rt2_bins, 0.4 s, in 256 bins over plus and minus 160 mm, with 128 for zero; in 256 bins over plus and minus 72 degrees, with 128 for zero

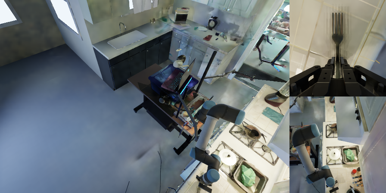R 370 -611 31, 0 1 -100, -94 -34 -1, 10. Camera 203 -1107 1412, -48 43 -77, 67 75 0

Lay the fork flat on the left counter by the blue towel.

0 128 128 128 128 128 128 254
